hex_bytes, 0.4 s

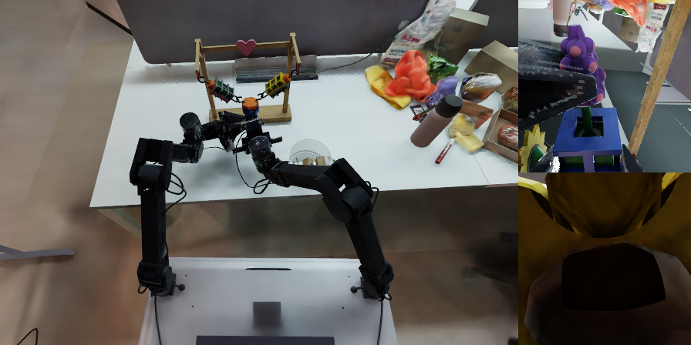R -32 773 590, -23 30 93, 97 -4 26, 25. L -55 725 601, 96 -5 26, -25 19 95, 38. Camera 865, -1 87 48, 100 1 0

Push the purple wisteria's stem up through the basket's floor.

7F680B8027F280A7F3BC4800800800804801800FFF
